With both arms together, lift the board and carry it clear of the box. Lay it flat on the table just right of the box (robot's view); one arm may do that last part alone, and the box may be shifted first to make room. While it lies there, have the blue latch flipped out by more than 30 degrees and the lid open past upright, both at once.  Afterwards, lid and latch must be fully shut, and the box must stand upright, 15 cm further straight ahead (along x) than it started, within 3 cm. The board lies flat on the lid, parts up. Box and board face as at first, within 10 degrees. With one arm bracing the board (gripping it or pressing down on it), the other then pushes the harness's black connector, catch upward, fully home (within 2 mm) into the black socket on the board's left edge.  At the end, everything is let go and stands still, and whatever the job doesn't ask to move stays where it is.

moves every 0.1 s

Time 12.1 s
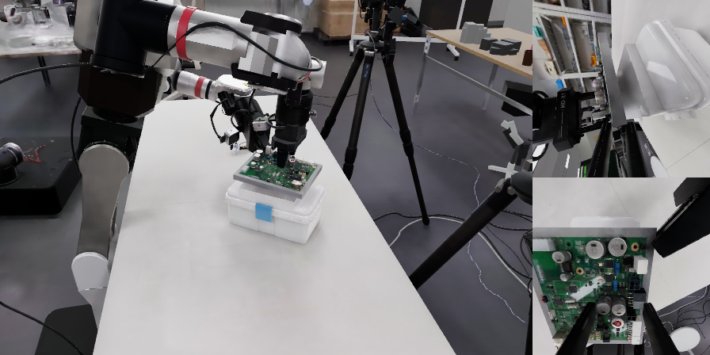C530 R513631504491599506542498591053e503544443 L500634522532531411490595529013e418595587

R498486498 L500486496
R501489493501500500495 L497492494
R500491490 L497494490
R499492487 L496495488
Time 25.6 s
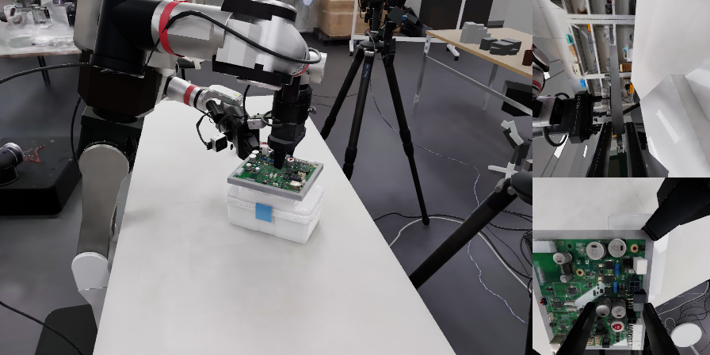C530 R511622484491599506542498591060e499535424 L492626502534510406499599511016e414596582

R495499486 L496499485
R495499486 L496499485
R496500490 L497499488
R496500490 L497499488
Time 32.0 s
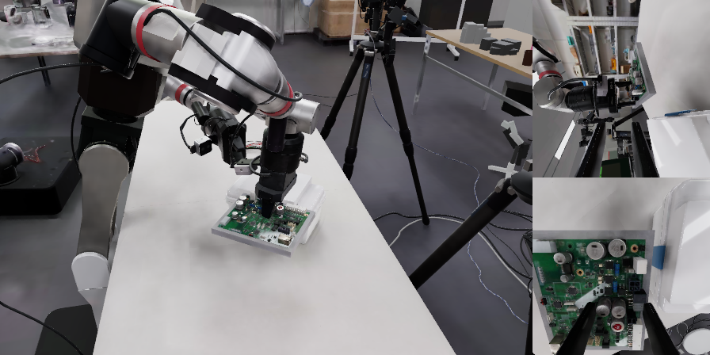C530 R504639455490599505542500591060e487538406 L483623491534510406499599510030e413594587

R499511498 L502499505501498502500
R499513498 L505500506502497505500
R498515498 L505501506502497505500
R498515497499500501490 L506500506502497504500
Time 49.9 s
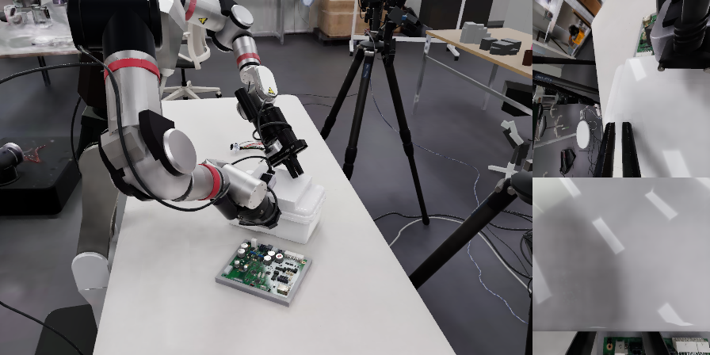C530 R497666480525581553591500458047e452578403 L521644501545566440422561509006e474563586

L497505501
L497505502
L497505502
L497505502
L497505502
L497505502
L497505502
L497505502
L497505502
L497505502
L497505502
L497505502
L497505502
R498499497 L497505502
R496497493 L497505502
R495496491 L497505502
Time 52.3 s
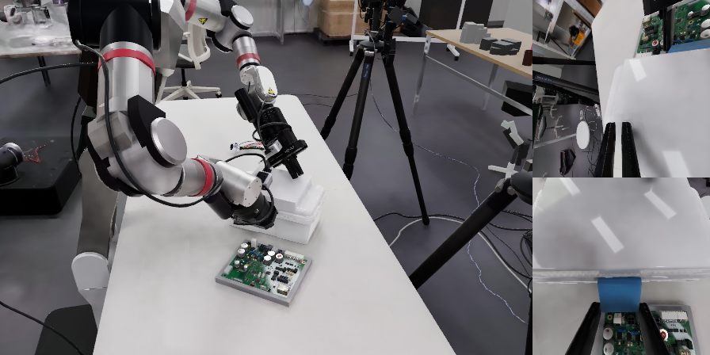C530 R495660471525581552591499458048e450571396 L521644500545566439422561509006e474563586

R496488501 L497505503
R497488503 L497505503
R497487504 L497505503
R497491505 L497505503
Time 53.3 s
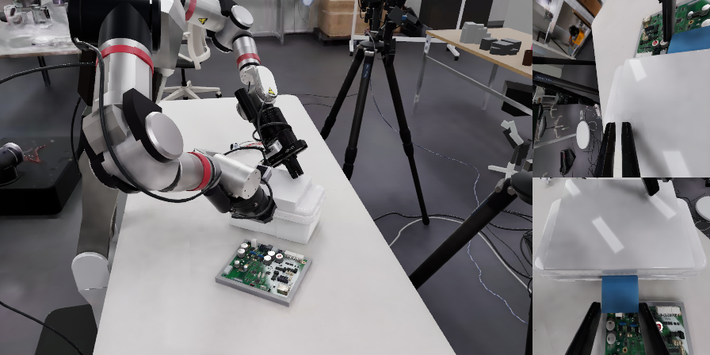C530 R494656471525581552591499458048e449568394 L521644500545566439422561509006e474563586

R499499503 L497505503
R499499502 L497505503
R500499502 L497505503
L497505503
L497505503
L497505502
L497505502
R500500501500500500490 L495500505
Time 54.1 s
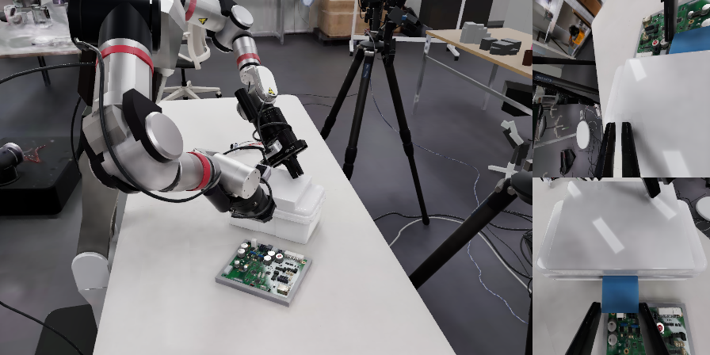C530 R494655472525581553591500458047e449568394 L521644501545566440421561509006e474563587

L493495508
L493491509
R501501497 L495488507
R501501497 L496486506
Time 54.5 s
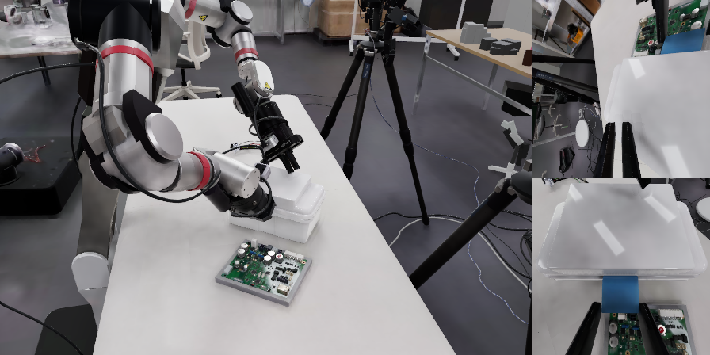C530 R494655473525581554591500458047e449569395 L518641504544567440421560509006e473560591

R501501497 L495486505
R501501498 L496486505
R500501498 L496489505
R501495500 L497492506499498501500
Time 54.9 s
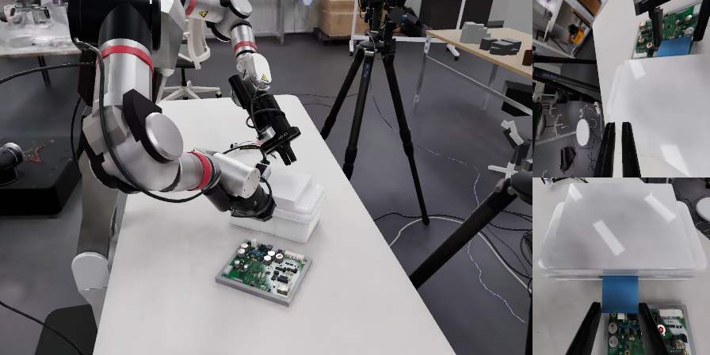C530 R494655472525581553591500458047e449568394 L516636507544567440421560509006e473556594

R501489501 L496494508499496502500
R502485503 L495494509499495503500
R501486503 L495494509500495503500
R501486504 L495494508500495502500
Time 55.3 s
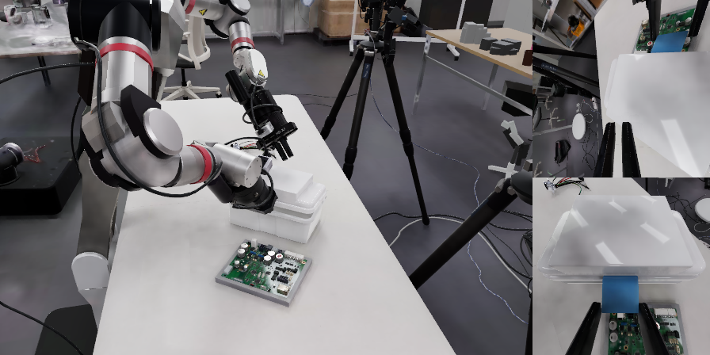C530 R495650473525581553591500458047e449567393 L514635511546569444418557503006e471555597

R501486504 L495494508499495502500
R500491502 L497496505499497501500
R501492503 L498497505499497501500
R501489505 L497497507499496502500
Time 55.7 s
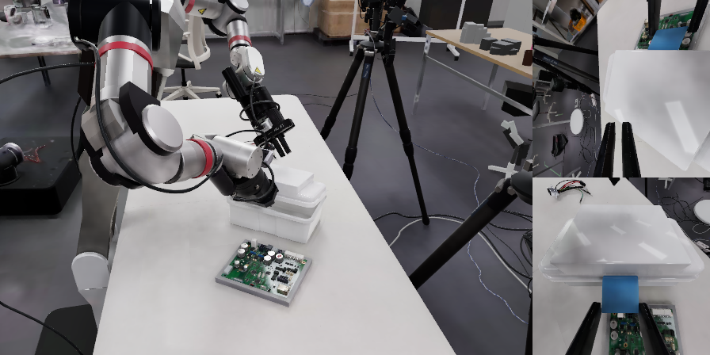C530 R495646474525581553591500458047e450565393 L513633513547569445417556499006e470554600

R502487507 L496498509500495503500
R503486507 L495498509500494503500
R503486507 L495498509499494503500
R503486507 L496498509499495503500
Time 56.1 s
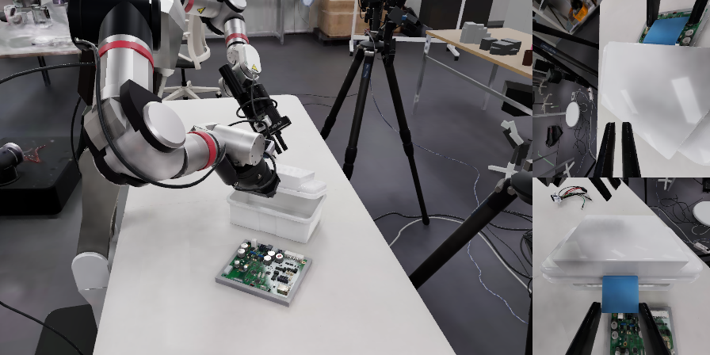C530 R496640477525581553591500458047e451565393 L511633518548571449415551491006e468554602

R502490506 L497498506499496502500
R502491507 L497497506499496502500
R503490508 L496498508499495502500
R504488510 L496498509500494502500
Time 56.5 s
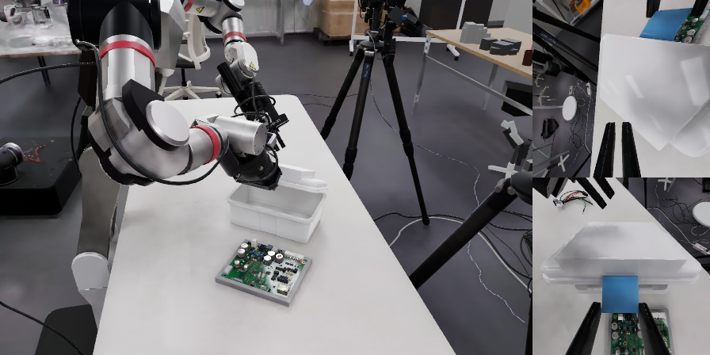C530 R497636479525581553591500458047e453565393 L509633522549573452414549485006e466553605

R504487511 L495498508500495502500
R504487511e502507505 L496497508499495503500
R504488511e503508505 L496498509499494503500
R503492508 L497498506499496502500
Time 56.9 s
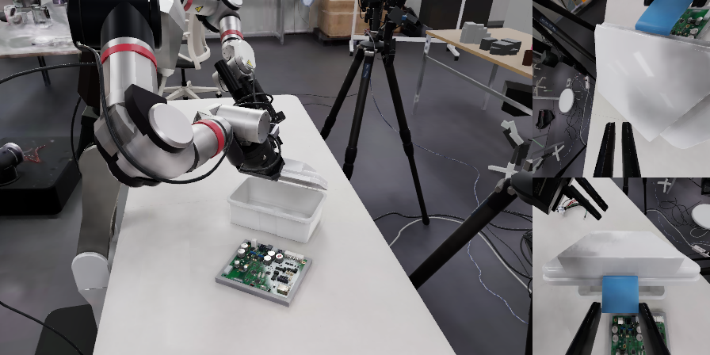C530 R499632483525581553591500458047e454567395 L508633525550575456413545478007e464553607

R503492509 L497498506499496502500
R504491511 L497498508499495502500
R505490513 L496498509499495502500
R505491513 L495498509500495503500
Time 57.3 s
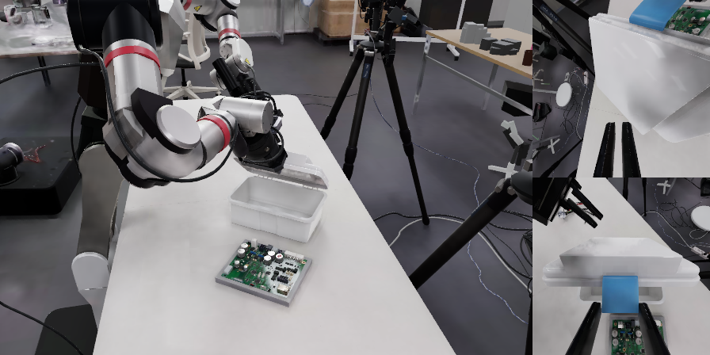C530 R501628487525581553591500458047e457568397 L506633529550576459414542472007e462552609

R504491513 L495498509500494503500
R504491512 L496497508499494502500
R502494509 L497498506499496502500
R503495510500500500504 L497498506499496502500
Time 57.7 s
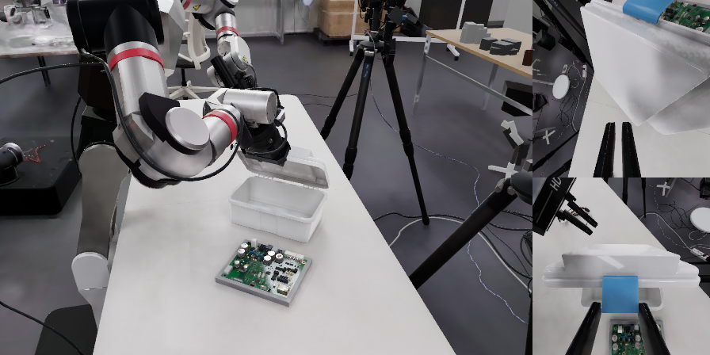C530 R503626491525581553591500458047e461570400 L504632532550578462414539466007e461551611

R504495513 L497498508499495502500
R504494514501499500490 L496498509500495502500
R504495513 L496498509500495503500
R504496513 L496498508499494503500
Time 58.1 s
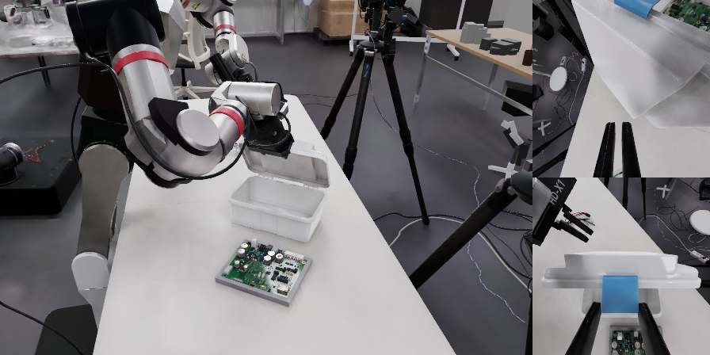C530 R505623496525581553591499458047e464572404 L502632536550580466416535459007e459550612

R504496513 L496497509499494502500
R502497510 L497498506499496502500
R500498506500500500504 L497498508499495502500
R500499505 L495497511499494503500
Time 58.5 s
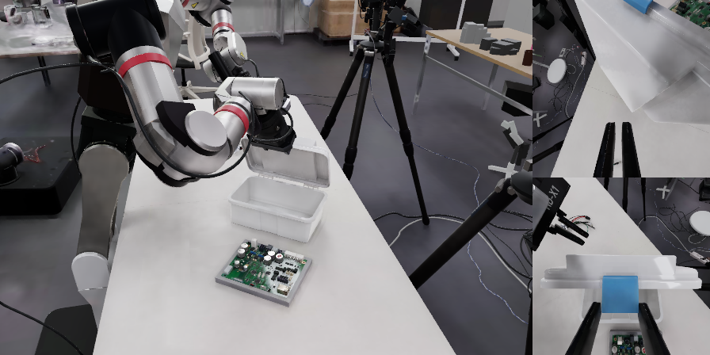C530 R507622499525581553591499458047e467574407 L501632540549581469418532452007e457549614

R500499504 L493498513500493504500
R500498504 L494498512500492503500
R500499504 L495498510499493503500
R500499505 L495498510499494503500
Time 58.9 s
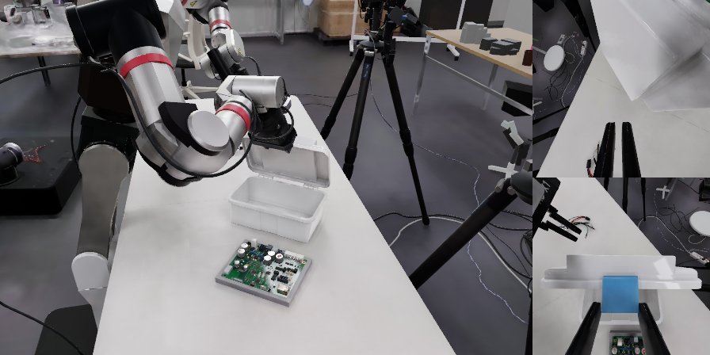C530 R507621500525581553591499458047e468574408 L498631545548584474422527444007e455547616

R500498505 L495497511499493503500
R500498504 L494497512499493503500
R500498504502500500500 L494498513499493504500
R500499504e497505503 L495498511499494503500
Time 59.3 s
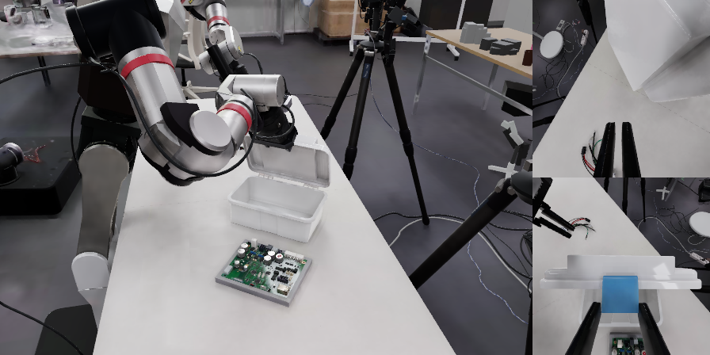C530 R508621501525580554591499458047e468575409 L495631550546586478426523436007e452545618

R500499504 L496498510500493503500
R500499504 L495498511500493503500
R500498505 L495498512499493503500
R500498505 L495499513499492503500
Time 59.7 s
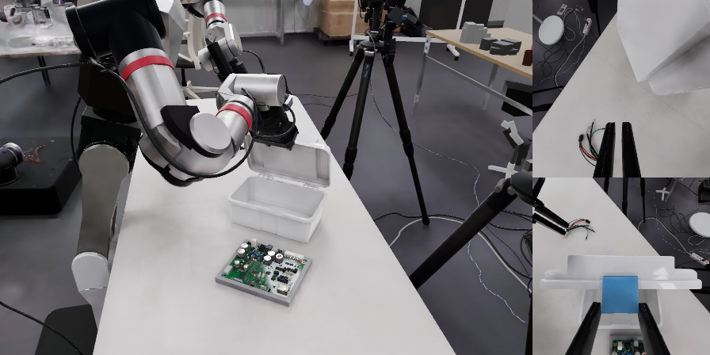C530 R508620502525580554591500458047e468576410 L493631555544588482433519429007e450543620

R500498504 L496499510499493503500
R500498504501499500500 L497499511499494503500
R500498505 L497500513499494503500
R500498505 L497501513499493503500
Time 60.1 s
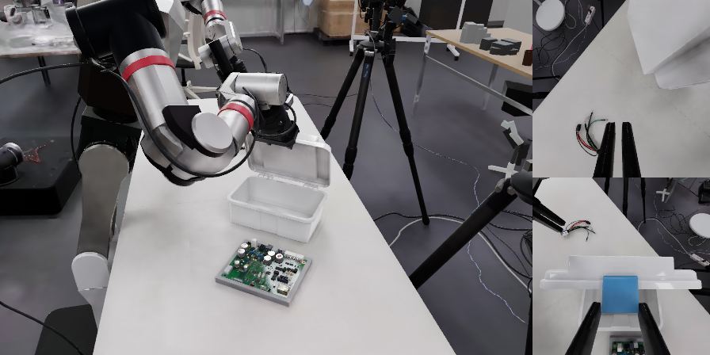C530 R509620503525580554591500458047e469576410 L491631561541590486439515423007e448541622

R500498505501500499500 L498501513500493503500
R500499505 L498501513500493503500
R499499505 L499502513499493503500
R499498504 L500503514499493503500
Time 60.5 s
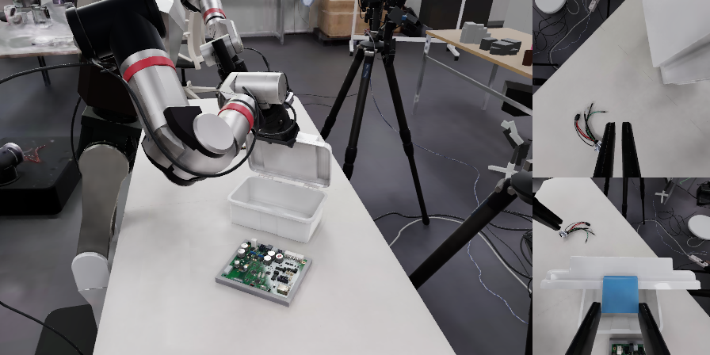C530 R509620504526580555591499458047e469577411 L490632566537592489446512417007e446539623

R500498504502500500500 L500503514499493503500
R500498505 L500503513499494503500
R500499505 L500503513500494503500
R499499504 L501502511500495502500
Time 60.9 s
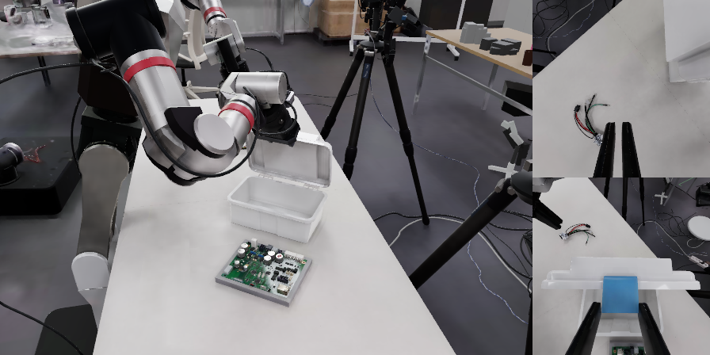C530 R510619505527579555591499458047e469577412 L489634572534594492453509412007e445537623

R499498504 L502503511500495502512
R499498504 L502504512499495502512
R500499504 L502505513499494502507
R500499504 L502505513500494502500
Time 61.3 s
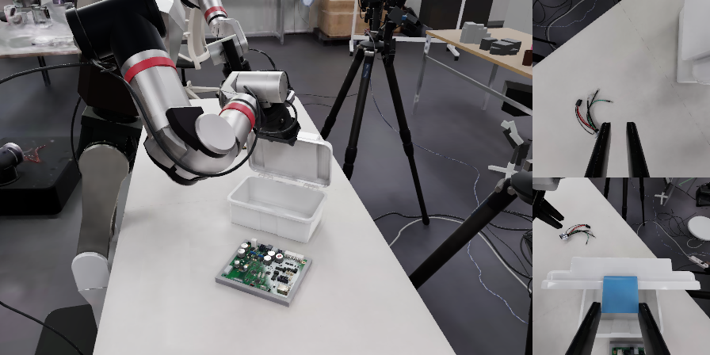C530 R510619506527579555591499458047e470577413 L490636577531595494460507409018e444536624

R500498505 L501505513500494503500
R500498505 L501505513499494503500
R499499504 L502503509499497501500
R499499503500499501490 L503503509500497501509
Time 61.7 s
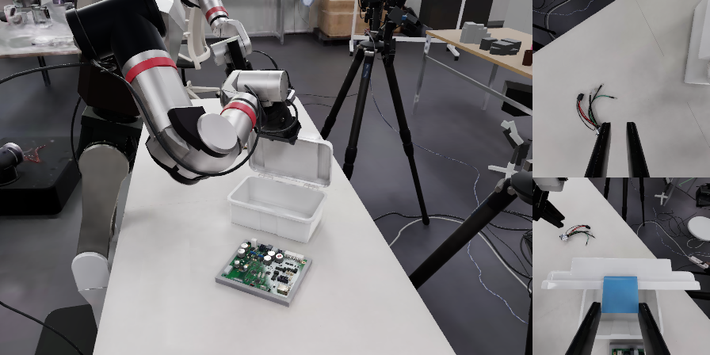C530 R510619507526579555591499458047e471578414 L490638581528596495466505406019e444536624

R499498504499499501490 L502504511500495502509
R499498504497500502490 L503505512500495502505
R500498505497500502490 L503505512499495502500
R500497505498499502490 L503505512499495502500
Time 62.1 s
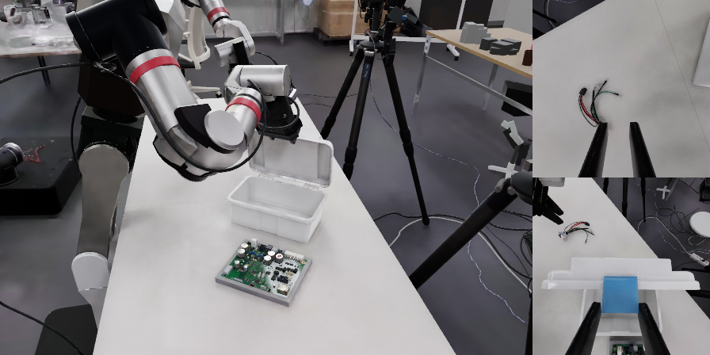C530 R511618508525582552591499458047e474577416 L490641586524597497473504404026e444536624

R499497504497500502490 L503505513500495502500
R499498504 L503504510500496502500
R499498505497499501490 L503504509499496502509
R499498504496499502490e516490507 L503505510499495502509e498504500
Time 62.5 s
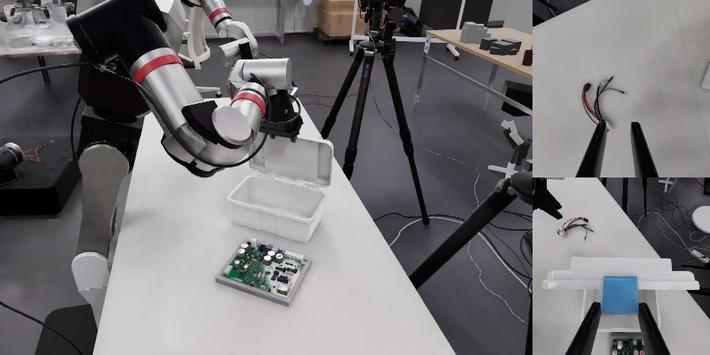C530 R511618508523585548591499458047e477576419 L491643591521598498480503402031e444536624

R500497504496500503490e519486507 L503505512500495502505e498505500
R500498503495500503490 L502506512500495502500
R499498504495499502490 L503506512500495502500
R499498504495499502490 L503506512499495502500
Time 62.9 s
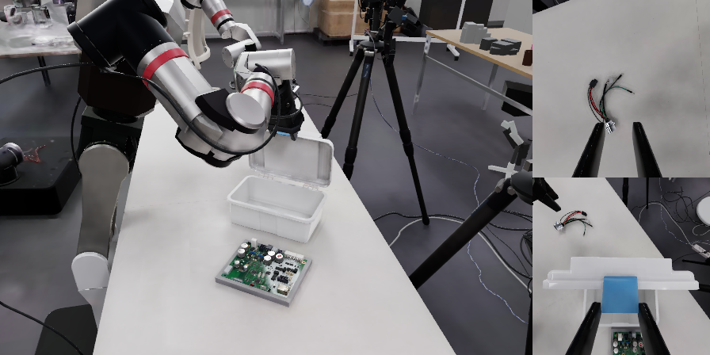C530 R511617509520589541591499458047e483572423 L491645597518598500487502401033e444538624

R500498503496500502490e516483506 L502504509499496502500
R500498504496500502490e518479505 L502504509500495502508
R500498503496499502490 L503505510499495502508
R500498503495499503490 L503506512499495502505
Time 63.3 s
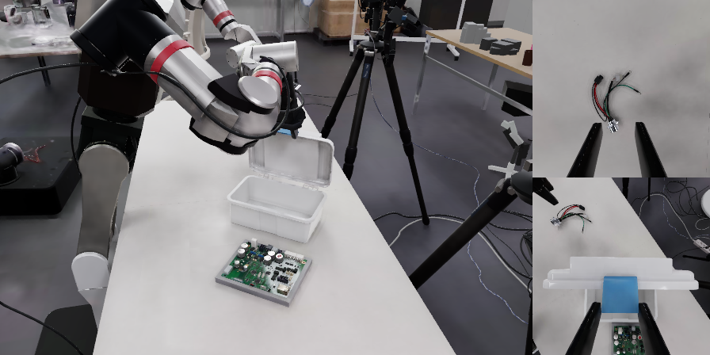C530 R512616510517592535591499458047e489566426 L491648602514599500494501400040e444539624

R500498504495500503490e515483511 L504506512500495502500
R499498504495500502490e516479510 L503506511500495502500
R499499502495499502490 L503505512500495502500
R500499502496499502490 L502504509500496502500
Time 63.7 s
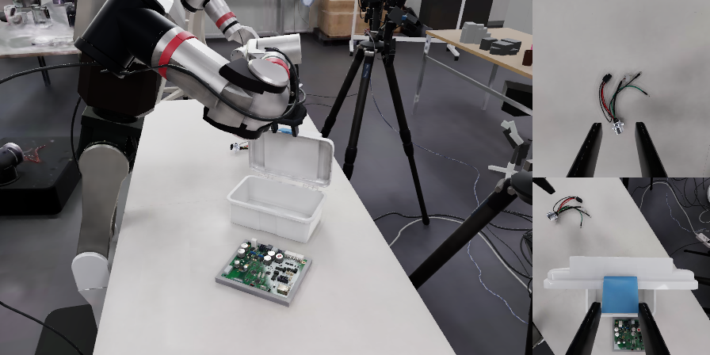C530 R512615511514595529591499458047e495560430 L492650607511599501502501400041e446540623

R500499503496500502490e511483510 L502505509499496502509
R500499503495500503490e513479512 L502506511499495502509
R500499502494499503490 L503506513500494502506
R499499503495499502490 L503505511500495502500
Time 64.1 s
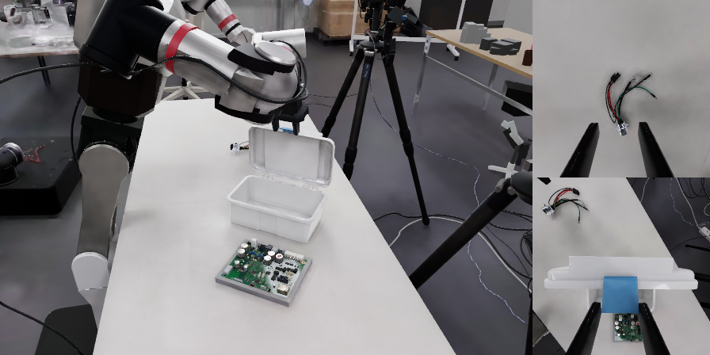C530 R513615512511597523591499458047e498555435 L492652611507600501508500400049e446542622

R499499503495500502490 L503505511500495502500
R500499503495500503490e509479513 L502505511499495502500
R500499503496500503490e510475512 L502505510499496502500
L502503505
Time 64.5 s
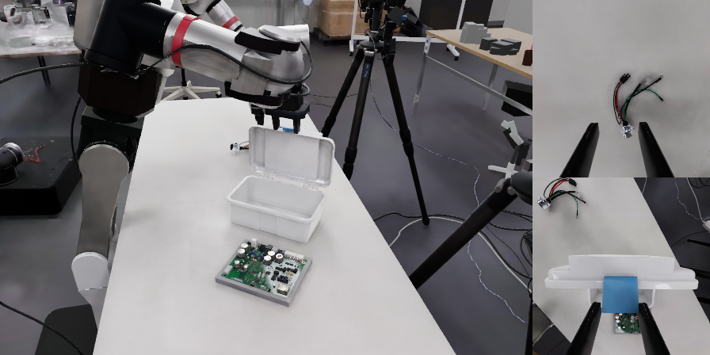C530 R513614513508598516591500458047e501548441 L493654616504600501515500401049e448544621

R500499503493500503490 L502500500
R501498506488499505490 L502499498
R501498506489499505490e506479532 L502499499
R501499505490500504490e505476529 L502499499
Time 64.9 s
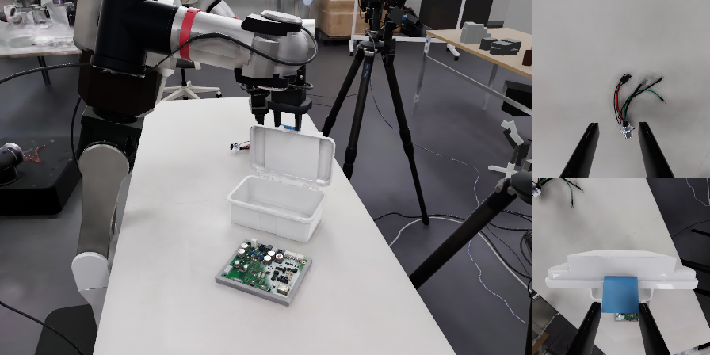C530 R514613515502600503591500458047e503543451 L493655616503600501515500401049e448544621

R501499504490500504490 L502500499
R501499504490499504490
R500500503492499504490
R500501503493500503490e498486523
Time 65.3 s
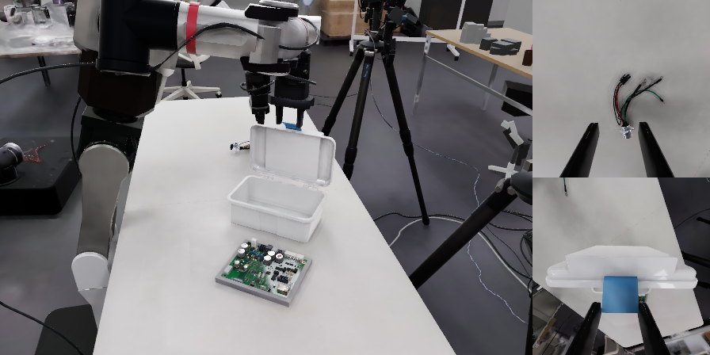C530 R515612517496600491591500458047e503540462 L493655616504600501515500401049e448544621

R500501502493500503490e497483523
R500501502493499503490
R500501502494499502490
R500501501494500502490
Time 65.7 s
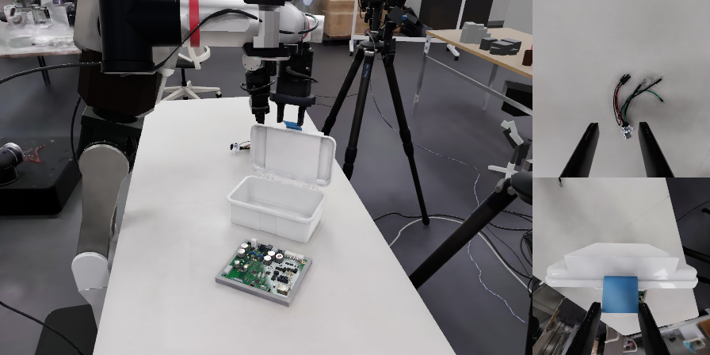C530 R515612519493599484591500458047e502536469 L493655616504600501515500401049e448545621

R500501500495500502490e495490519
R499502500496500502490e495488516
R499501500496499502490
R500501501496499502490
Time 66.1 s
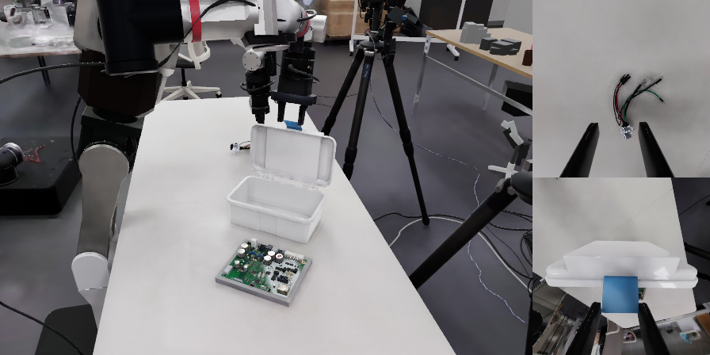C530 R516611519490597478591500458047e500533476 L493655616504600501515500401049e448545621

R500501501495500502490
R499501501495500502490e492495519
R499501501496500502490e491494519
R500501501496499501490
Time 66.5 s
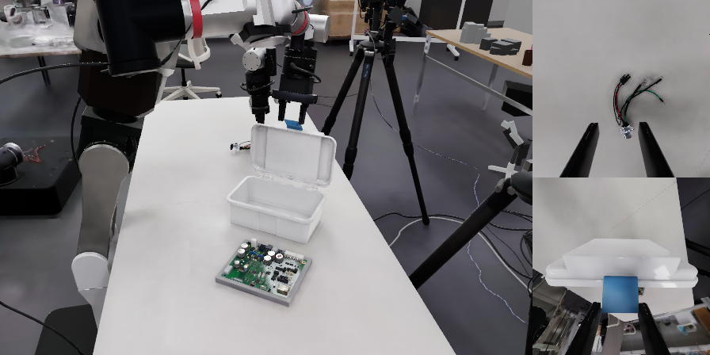C530 R516611520488596473591500458047e496532483 L493655616504600501515500401049e448545621

R500501501495499502490
R499501501495500502490
R500501501496500502490
R499501500497499501490
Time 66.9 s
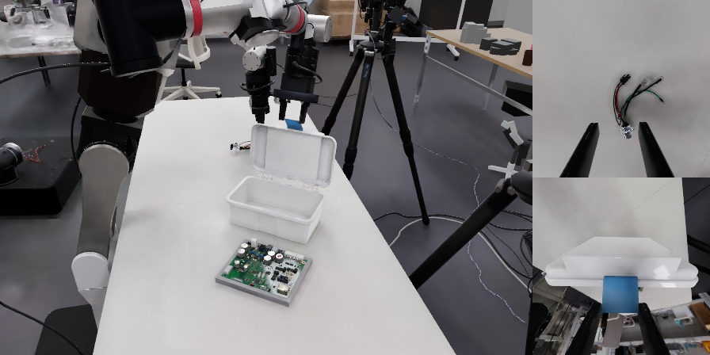C530 R516611521486594468591500458047e493533490 L493655616504600501515500401049e448545621

hold
hold
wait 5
R497500495502500499490
R495500490503500499490
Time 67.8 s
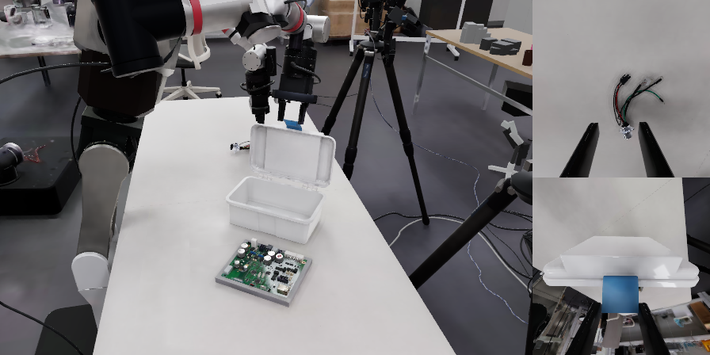C530 R515611519487594468591499459047e494531488 L493655616504600501515500401049e448545621

R494499486504500499490
R494499487505500498490
R494498487505500498490e514491469
R494498488504500498490e512496470
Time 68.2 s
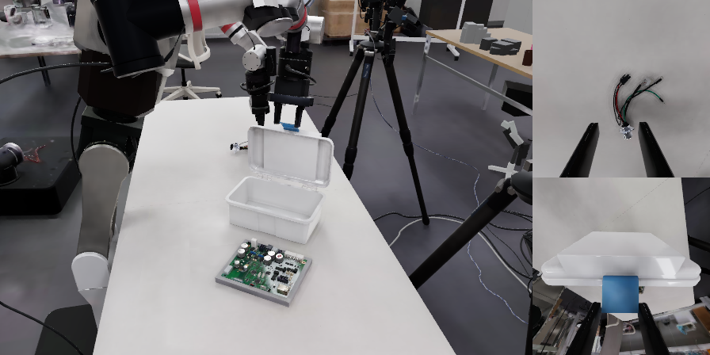C530 R513611515489596473591499459047e499525477 L493655616504600501515500401049e448545621

R496499490504500499490
R497500490504500499490
R496500489505501498490
R495500488505501498490
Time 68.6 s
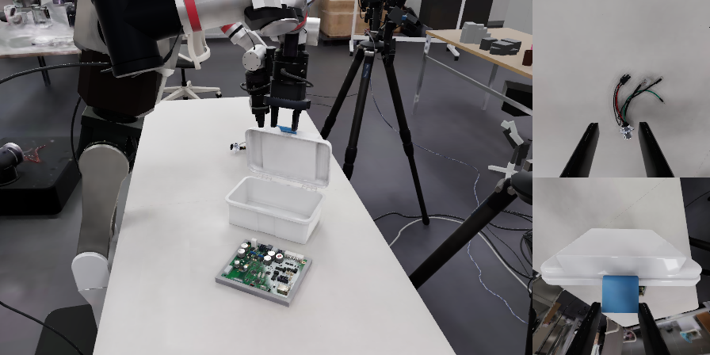C530 R510611509492598479591499458047e502522467 L493655616504600501515500401049e448545621

R495501488504500498490e505500474
R495501488505500498490e505503474
R496501487505500498490
R497500490504500499490
